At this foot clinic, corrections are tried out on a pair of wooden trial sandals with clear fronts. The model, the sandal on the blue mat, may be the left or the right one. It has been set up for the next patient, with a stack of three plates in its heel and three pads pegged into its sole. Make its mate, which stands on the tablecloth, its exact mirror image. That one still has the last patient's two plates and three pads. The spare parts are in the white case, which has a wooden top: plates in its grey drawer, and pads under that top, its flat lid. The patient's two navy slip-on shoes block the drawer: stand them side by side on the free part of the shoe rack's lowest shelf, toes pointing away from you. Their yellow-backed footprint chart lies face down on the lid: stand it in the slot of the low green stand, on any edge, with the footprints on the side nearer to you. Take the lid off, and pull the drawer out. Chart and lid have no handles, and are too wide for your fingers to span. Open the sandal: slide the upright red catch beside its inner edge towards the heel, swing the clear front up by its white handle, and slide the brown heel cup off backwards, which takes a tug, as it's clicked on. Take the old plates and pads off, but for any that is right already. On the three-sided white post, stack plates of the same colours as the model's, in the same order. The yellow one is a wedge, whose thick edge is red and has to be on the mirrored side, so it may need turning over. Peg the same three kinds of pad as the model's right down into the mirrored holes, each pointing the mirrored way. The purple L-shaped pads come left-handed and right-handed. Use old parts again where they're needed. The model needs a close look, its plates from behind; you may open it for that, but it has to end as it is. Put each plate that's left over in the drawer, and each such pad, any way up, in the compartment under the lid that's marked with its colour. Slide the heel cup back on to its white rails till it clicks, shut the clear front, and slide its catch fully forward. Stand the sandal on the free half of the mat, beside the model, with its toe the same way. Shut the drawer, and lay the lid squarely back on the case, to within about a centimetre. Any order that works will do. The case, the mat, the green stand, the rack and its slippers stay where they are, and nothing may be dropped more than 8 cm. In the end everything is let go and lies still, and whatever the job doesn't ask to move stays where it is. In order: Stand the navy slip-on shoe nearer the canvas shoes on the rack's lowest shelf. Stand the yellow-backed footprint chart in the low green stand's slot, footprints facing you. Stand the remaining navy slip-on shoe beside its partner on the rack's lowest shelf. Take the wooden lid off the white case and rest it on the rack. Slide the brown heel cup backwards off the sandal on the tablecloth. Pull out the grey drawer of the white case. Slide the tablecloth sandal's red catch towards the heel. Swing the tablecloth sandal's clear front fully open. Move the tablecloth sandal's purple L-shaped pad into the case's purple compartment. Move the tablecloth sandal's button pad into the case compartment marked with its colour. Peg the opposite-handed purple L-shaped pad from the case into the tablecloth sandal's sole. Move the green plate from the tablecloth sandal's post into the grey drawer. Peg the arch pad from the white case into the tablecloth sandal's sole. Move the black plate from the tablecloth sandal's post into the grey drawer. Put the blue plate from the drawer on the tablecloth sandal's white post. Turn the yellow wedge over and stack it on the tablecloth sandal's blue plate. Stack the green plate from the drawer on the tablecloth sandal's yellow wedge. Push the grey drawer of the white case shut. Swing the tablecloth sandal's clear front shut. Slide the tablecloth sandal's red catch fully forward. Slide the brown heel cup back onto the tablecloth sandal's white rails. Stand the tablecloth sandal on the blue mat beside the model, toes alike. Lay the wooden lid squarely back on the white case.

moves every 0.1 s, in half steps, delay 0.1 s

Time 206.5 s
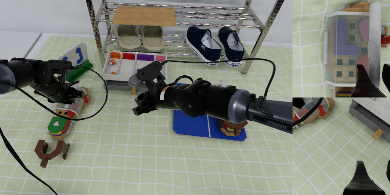C551 R498612343453571552575501566031 L435627349501594534600502491027

L515460487490502499500
L534480498484502499473
L550498507480502499472
L549524513480502499486
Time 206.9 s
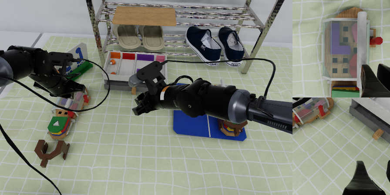C551 R498612343453571552575501566031 L439621350502595531599501490007

L539542512480502499500
L518556507486502501500
L508562504490500501500
L502558502
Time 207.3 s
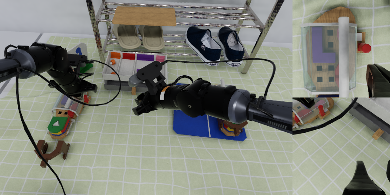C551 R498612343453571552575501566031 L445627353502597523599501488000

L502556500
L500538494
L500522492
L500508504
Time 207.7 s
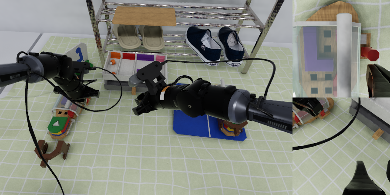C551 R498612343453571552575501566031 L445635354502597522599500488000

L501506514
L501504524
L502500526
L502498526
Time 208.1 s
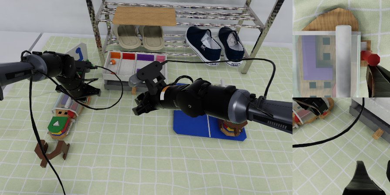C551 R498612343453571552575501566031 L446635358502597523599500489000

L500498526
L499500514
L496500506
L496484496
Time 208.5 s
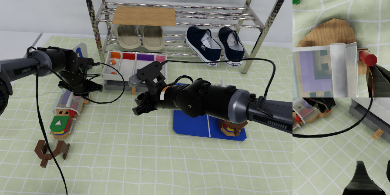C551 R498612343453571552575501566031 L446636361502598522599500489000

L495470490
L495454490
L495440490
L496454492
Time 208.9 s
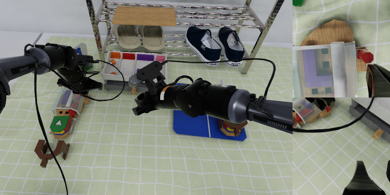C551 R498612343453571552575501566031 L446632361502598522599500489000

L495472490
L495488490
L495492490
L496492492
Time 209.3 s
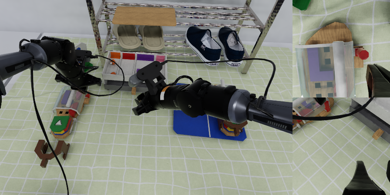C551 R498612343453571552575501566031 L446628361502598522599500489000

L496492492
L496494494
L498496496
hold
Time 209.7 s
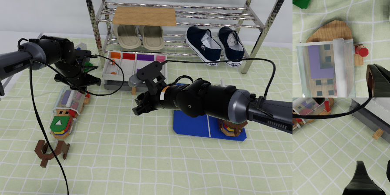C551 R498612343453571552575501566031 L446627361502598521599501488000

hold
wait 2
R500500500500500500495 L491470484508498498524
R500500500500500500495 L482438469514498497524
L470410440522498497516
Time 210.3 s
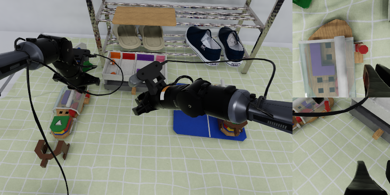C551 R498612343453571552575501566028 L445624359502597523599501488015

L461398420526498495500
R455498517489512515500 L456422392522496497500
R412496533480524531500 L455446374520496497500
R372500541468536544500 L458486360514496499500
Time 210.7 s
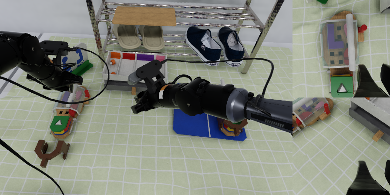C551 R496611345452570553577506563026 L439608344504593536600500490023

R354510535463536548500 L460512356510496499500
R349520523459538548500 L466540360506496500500
R351526515457536549500 L472558361504496500500
R354534504455536551500 L481578371
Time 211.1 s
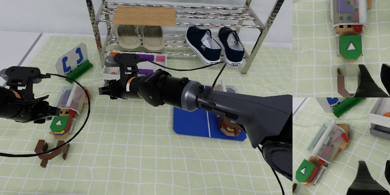C551 R473612352444565551582539541026 L432609318503591540600500493023

R358538496453536549500 L485590377500496500500
R367542486453534547500 L490588400
R374544477453534545500 L495578420498496500500
R419534481470522530500 L498548458
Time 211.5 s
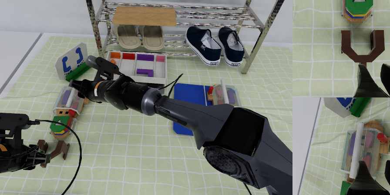C551 R450619352436560548572568510026 L429623297502591540600500495023

R459522486485510513500 L499522486
R485510491 L500506502
R494502498 L500502504
R496502498 L500504504
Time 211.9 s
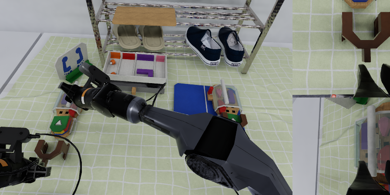C551 R442622349434559547566575499026 L429627293502592540600500495023

R496502498 L500504504
R496504498 L500504502
R498506498
R500506498
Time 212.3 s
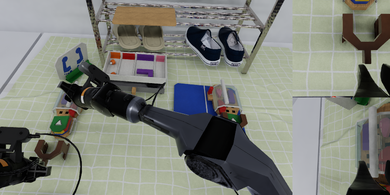C551 R442622350434559547566575499026 L429627293502591541600500496023

hold
hold
hold
R488520509498502500500 L501522510
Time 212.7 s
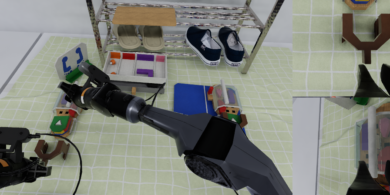C551 R442622350434559547566575499026 L429627293502591541600500496023

R479540521 L501542522496502500500
R473544526 L502548526
R475542523 L500544526
R483522513 L501526516
